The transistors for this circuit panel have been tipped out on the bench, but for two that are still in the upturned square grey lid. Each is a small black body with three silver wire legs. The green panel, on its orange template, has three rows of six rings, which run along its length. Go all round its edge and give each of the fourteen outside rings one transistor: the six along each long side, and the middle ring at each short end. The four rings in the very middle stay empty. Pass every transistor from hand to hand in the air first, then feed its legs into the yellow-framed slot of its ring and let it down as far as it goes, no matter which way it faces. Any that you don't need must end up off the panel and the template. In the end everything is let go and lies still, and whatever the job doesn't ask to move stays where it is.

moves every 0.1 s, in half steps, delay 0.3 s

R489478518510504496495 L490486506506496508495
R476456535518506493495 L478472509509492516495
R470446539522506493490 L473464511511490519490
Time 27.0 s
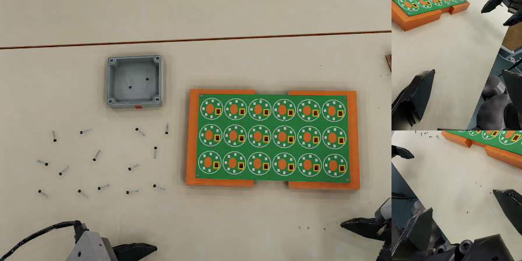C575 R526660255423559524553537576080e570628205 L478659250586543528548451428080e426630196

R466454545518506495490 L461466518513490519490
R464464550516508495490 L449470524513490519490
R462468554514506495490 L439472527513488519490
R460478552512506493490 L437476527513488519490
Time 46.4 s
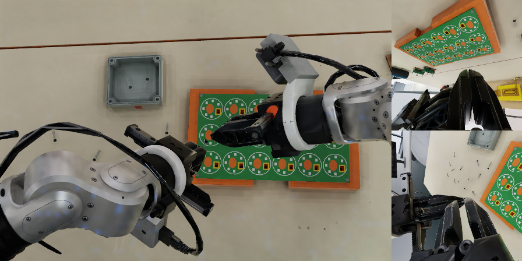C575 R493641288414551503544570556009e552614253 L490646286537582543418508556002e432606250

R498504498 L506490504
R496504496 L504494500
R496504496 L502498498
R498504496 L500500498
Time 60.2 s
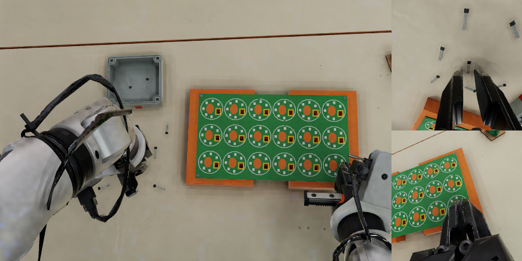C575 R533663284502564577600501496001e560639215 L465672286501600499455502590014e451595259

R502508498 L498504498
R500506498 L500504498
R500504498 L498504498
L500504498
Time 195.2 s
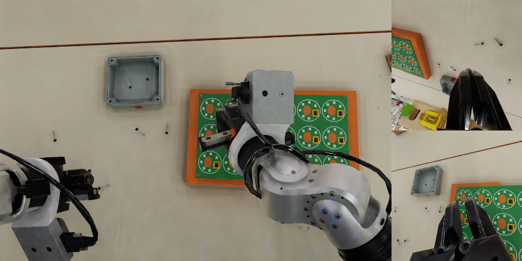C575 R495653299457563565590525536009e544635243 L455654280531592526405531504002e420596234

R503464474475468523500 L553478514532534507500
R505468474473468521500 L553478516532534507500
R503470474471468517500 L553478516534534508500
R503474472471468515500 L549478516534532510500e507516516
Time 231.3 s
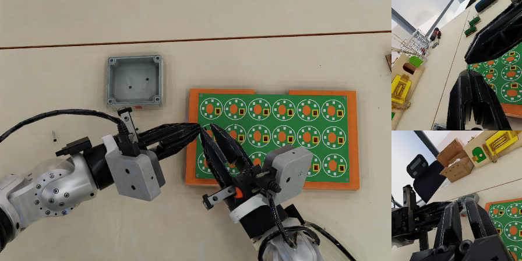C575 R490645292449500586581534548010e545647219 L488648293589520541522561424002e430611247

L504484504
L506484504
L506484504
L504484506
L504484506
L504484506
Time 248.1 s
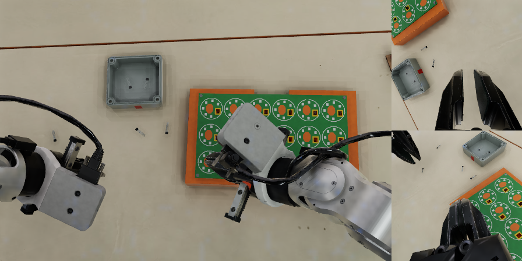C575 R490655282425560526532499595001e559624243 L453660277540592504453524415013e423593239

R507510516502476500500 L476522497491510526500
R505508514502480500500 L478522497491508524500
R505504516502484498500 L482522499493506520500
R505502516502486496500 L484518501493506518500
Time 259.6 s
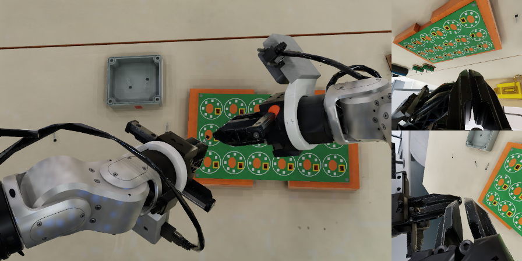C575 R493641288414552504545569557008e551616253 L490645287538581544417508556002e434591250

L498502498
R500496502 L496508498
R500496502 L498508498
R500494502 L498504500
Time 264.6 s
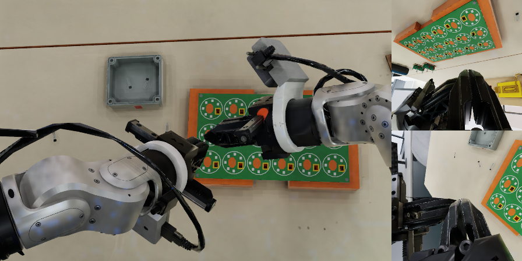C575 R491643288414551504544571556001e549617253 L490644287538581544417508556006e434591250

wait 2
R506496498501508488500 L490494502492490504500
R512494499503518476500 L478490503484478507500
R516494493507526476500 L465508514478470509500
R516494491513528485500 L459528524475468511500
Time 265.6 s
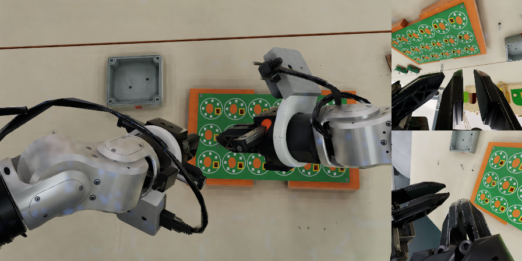C575 R495645287425563523564559549001e552624248 L484647292525588540408508539014e437590252

R506504498518522491500 L469560533488476509500
R506506496516520491500 L471556531490478508500
R504506498519524489500 L473552527492476508500
R506512498521528485500 L477554521492476510500
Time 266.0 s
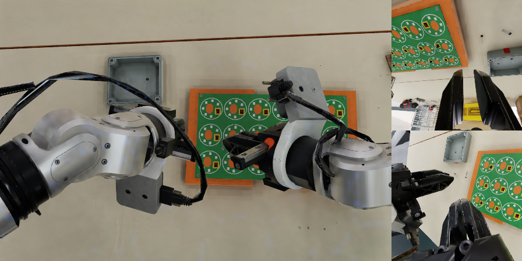C575 R496646287433562540574551545001e553630242 L479657297514593535403506525014e441594255

R508518496521530481500 L485548513494482508500
R508520496521530477500e469540469 L485536511498488506500
R508522496519532475500e461540472 L490518506500494502500
R510524496517532473500 L494508504
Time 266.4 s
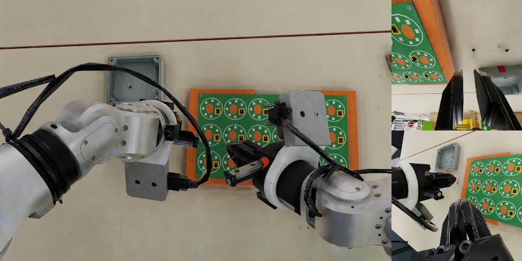C575 R497648286445562556583540537001e552636237 L477667301506595531401502513014e446600258

R514526499515534469500 L496502502
R508528494513532471500 L494502502
R506532494509532470500 L494502502
R506532494505530472500 L494502500
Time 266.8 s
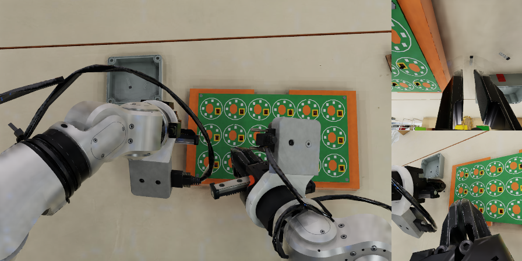C575 R498651286464562569593526525001e547641233 L476669301505595531401502511014e447602259

R504526494501522480500 L494502500
R504524494499518484500 L496502500
R500522494497514486500 L496502500
R498522492497514488500e463510484 L496502500
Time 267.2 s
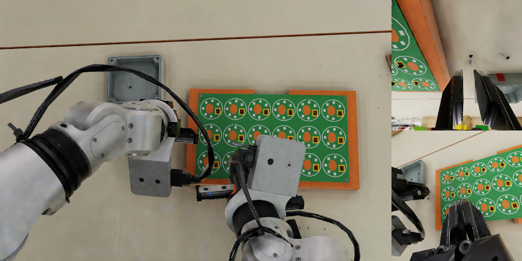C575 R500656286489562577599509507001e539644231 L476669302505595531401502510014e447602259

R498520494498510490500e467512480 L496502498
R500520494500506492500 L496502498
R504518496500504492500 L496502498
R496512494 L494502500
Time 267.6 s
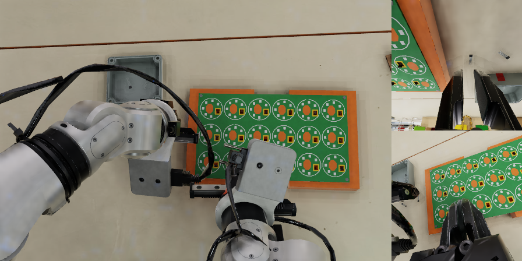C575 R500659286499564577600504498001e536645229 L476669302505595531401502510014e447602259

R492506494 L494502500
R490504494 L496502500
R492504494 L496502500
R492502494 L496500500
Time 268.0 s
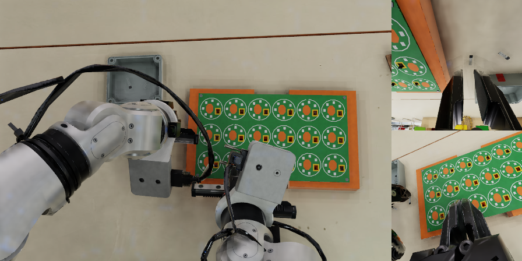C575 R502661286503564577600501495001e534646228 L476669301505595531401502511014e447602259

R492502494 L496500500
R492502494
R492502494
R492502494 L496502500
R492502494
R494502494
R496502496
hold
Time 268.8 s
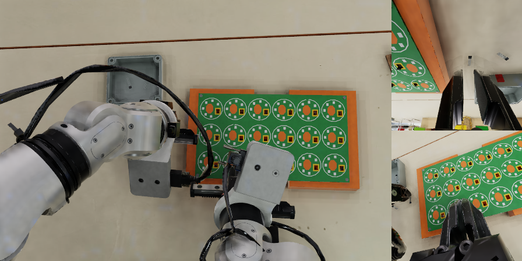C575 R501661286503564577600501495001e534646228 L476669301505595531401502511014e447602259

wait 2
R496502498 L498504502500498500500
R496506498 L498510502500494500500
R496508500 L498514504500494500500
R498508500 L500514502
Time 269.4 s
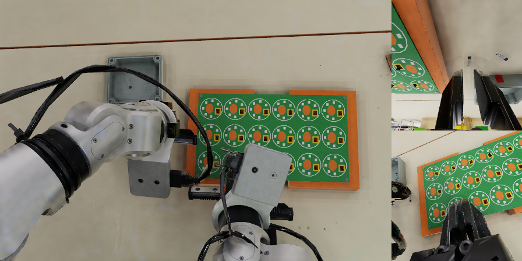C575 R501662285503564577600500496001e533646227 L475669301504595531401501510014e448602259

R500508500e489504487 L502512500
R500506500e489504487 L502508500
R504504502 L502504500
R504500502
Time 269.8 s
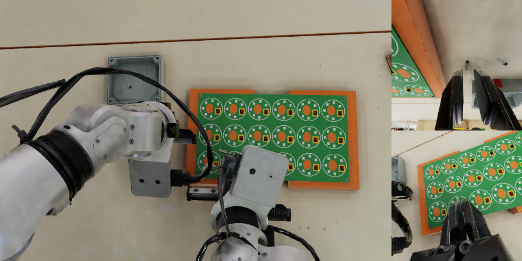C575 R500663285503564577600501496001e533647227 L475671302503595531400501508014e448603259

hold
hold
R502504498
R502506498 L502502500
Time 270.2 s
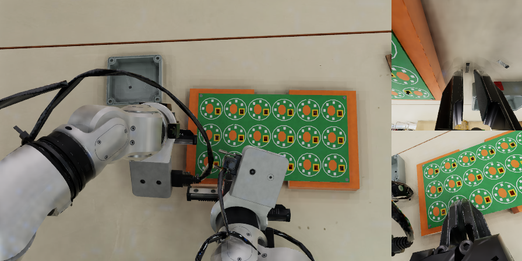C575 R500663285503564577600501496001e532647226 L475672302504595531400501507014e448604259

R502506500 L502502500500500500495
R500506500 L502502500500500500495
R500508500 L502502498500500500495
R500508500e490504490 L502502496500500500495
R502504500e490502490 L502502496498500500495
R502502500 L502502496
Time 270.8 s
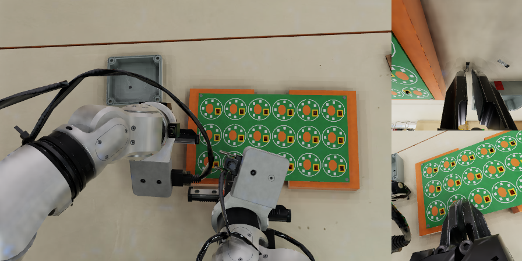C575 R500664285503564577600501496001e532647225 L475672302503595531400501507005e448604259

hold
hold
L500502498500500500505
hold
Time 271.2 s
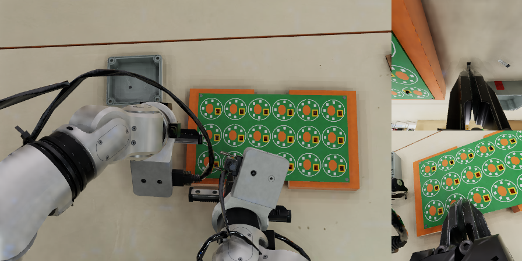C575 R500665285503564577600500495001e531648224 L475672302503595532400501507002e448604259

hold
L500502496
L500502496
hold
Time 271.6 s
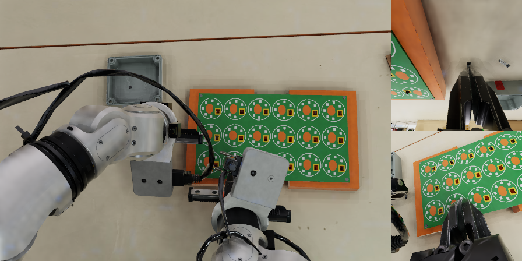C575 R500665285503564577600501495001e531648224 L475672302503595532400501507002e448604259

hold
hold
R500504500 L502480496500492492500
R500510500 L502460496503484484500
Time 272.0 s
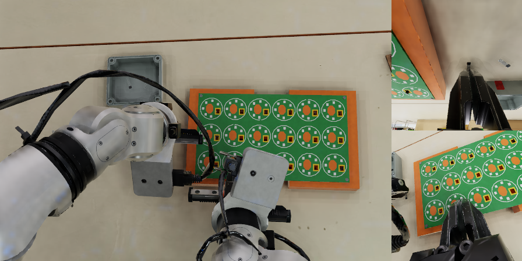C575 R500665285503564577600501495001e531648224 L475672302503595532400501507002e447604258

R502512502 L510452498505474474500
R502514502 L520450503507470470500
R504510500 L522454501507468468500
R504508500 L522458499508468466500
R502504500500500500508 L522460499506468464500
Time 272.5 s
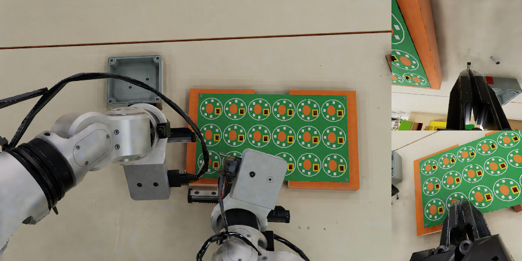C575 R500666285502564577600501496001e531648223 L474666301508594534401511494002e442602256

R502502502500500498508 L524458501506468464500
R504504500500500498506 L524458499506468464500
R504502500 L522460499504468464500
R502476500506494506500e502502494 L522462499504470464500
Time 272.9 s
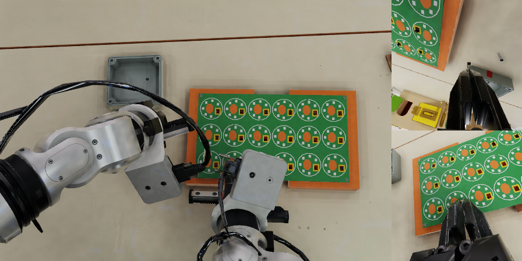C575 R500667285502564577600501496007e532648223 L475661300518590539408529475002e436601253

R500450500511488515500e510502494 L524462499504470464500
R498438502519482521500 L524464499502470462500
R492440500523476523500 L524464497502470462500
R488448497525476525500 L522464499500470462500
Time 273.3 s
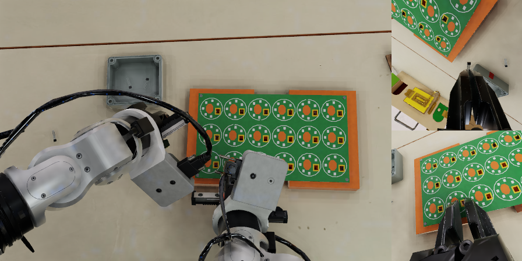C575 R500663285498561579600504499008e533648222 L478656299527586544421546458002e432602250

R484448499527478527500 L522464499500472462500
R484450503529478527500 L520468499500472462500
R484452505531480525500 L520468499500472462500
R484458507531480525500 L520470499498474462500
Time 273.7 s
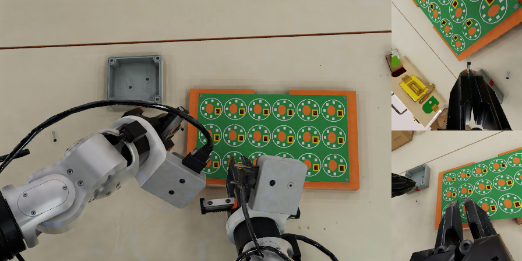C575 R498654285478548585597517516008e540648220 L481653297536580548442560445002e430603248

R485462511533482525500 L518470499498474460500e491524488
R485470515533484523500 L516472499498476462500e491526486
R489480518529488519500 L516470501500478464500
R493486516521492513500 L514470505501484472500
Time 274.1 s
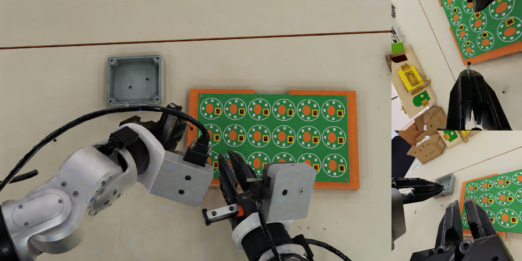C575 R494647285460528587590528533008e545647217 L483651296544573552466567434002e428606246

R497490514520494511500 L512476503499486474500
R497494514518494511500 L512480503497484472500
R499498514516496509500 L512482503497486474500
R501500514512496507500 L512482501497486470500
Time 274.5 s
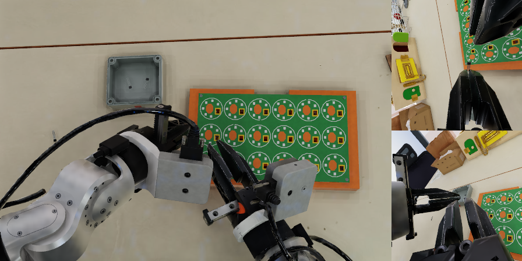C575 R492644287452512587585531543008e546647216 L485649295550567555484569430002e427609244

R501498512512498507500 L514480501496484466500
R504498510508500504500 L514482499496484464500
R506496508 L512480501497486468500
R506498504 L510482502499492476500
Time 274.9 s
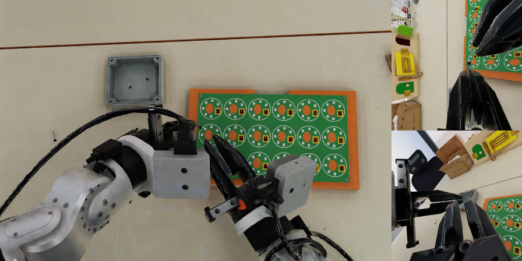C575 R491644288448503586582532548008e546647215 L486649294554561558502567426002e426612242

R506496504 L510480502499496482500
R506496504 L508484502501498488500
R506498504 L504488502502498492500
R506498504 L504490504
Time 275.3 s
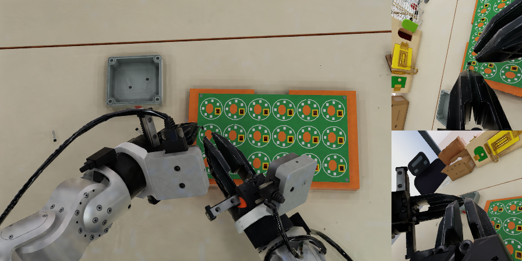C575 R491644289448500585581532549008e546647215 L487648294559554560520562424002e425615240

R506498504 L504490504
R506498504 L504490504
R506498504 L504488502
R506498504 L504490502
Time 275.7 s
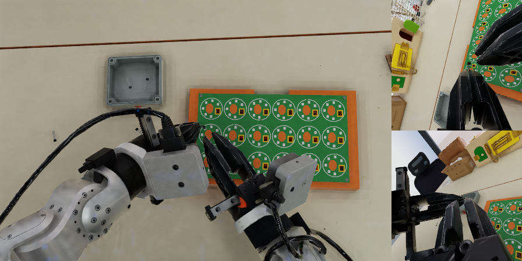C575 R491644289448500585581532549008e546647215 L487648294560553560522561424002e425615240

R504498504 L504490502
L504488502
L504490502
L504490502
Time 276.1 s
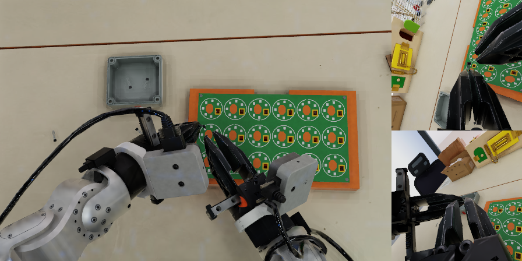C575 R491644289448500586581532549008e546647216 L487648294560553560522561424002e425615240

L504490502
L504490502
R500498506 L504484502
R498496510500500502500 L506482502
R498498510 L506484502
R498502504 L502488502
R498504500 L502490502
R496504500 L502496500
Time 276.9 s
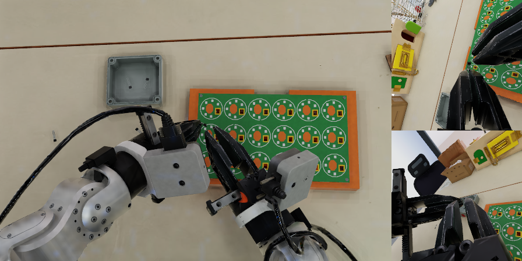C575 R491643291449499586581531549008e546647217 L488646294560552561522562424002e425615240

R496502500 L500502500
hold
hold
hold
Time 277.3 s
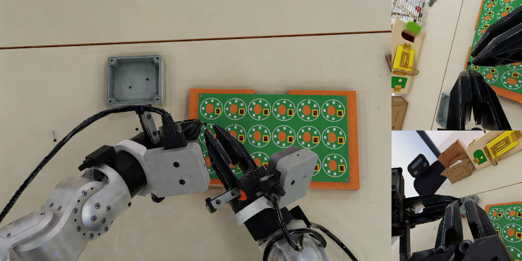C575 R491643291449499586581531549008e545647217 L488646294560552560523561424002e425615240

hold
R496500502
R492502504498498498500
R492502508
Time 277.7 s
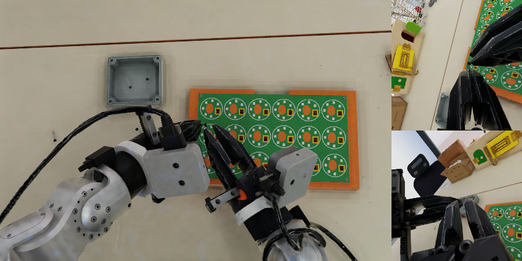C575 R491643291449499586581532549008e545647217 L488646294560552560523561424002e425615240

R492506510
R496504506
R500504502
R502504500
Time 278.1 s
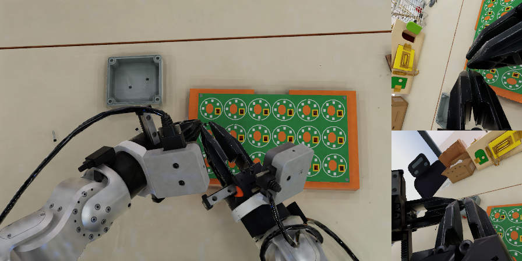C575 R490643292448499585581531550008e545647218 L488646294560552561523562425002e425615240

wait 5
R504502500
R504504500
R502502500
R500502500
hold
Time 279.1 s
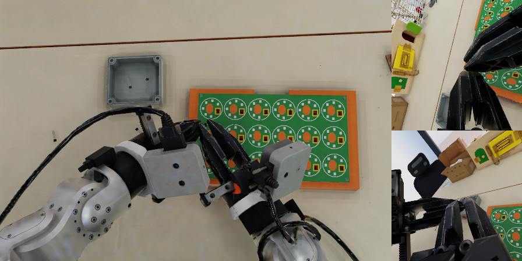C575 R489643293448500585581532549008e544647219 L488646294560552561523562425002e425615240

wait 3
R500500498502500500495
R500500498502500500495
hold
hold
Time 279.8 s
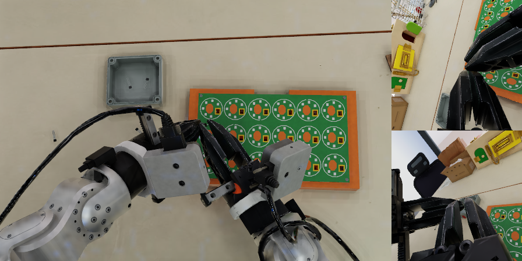C575 R490643293448500585581532549004e544647219 L488646294560552561523562425002e425615240

hold
hold
hold
hold
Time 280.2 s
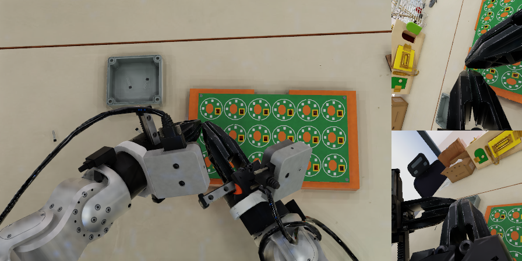C575 R490643293448499586581532549001e544647219 L488646294560552561523562425002e425615240

hold
hold
L498500500500500500514
L500500500500500500513
L500500500500500500508
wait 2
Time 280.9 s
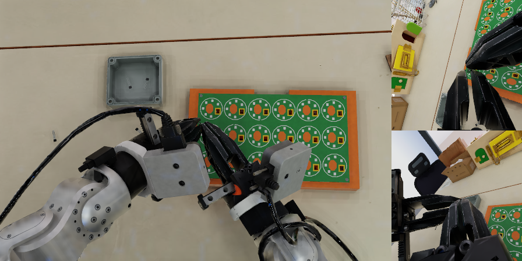C575 R489643292447499585581531550001e544647219 L488646294560552561523562425013e425615240

hold
R510502494488508493500 L492500496503506516500
R517504485477512485500 L484496493505510530500
R523506477469514481500 L472500489506516542500
R527512477467514478500 L464508488504516544500
R531518477467516478500 L456512492504518544500
